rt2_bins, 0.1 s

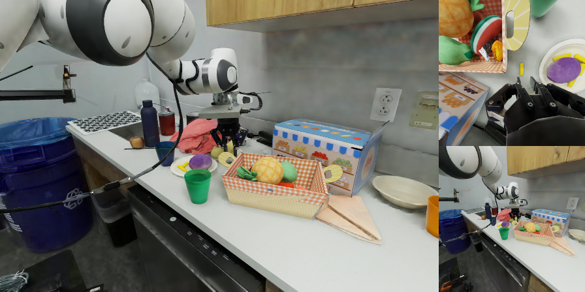R 709 175 74, -2 -11 -99, -43 90 -9, 32. Camera 175 -345 403, 63 68 -38, 73 -68 -2

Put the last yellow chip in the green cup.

0 128 127 121 128 128 130 161
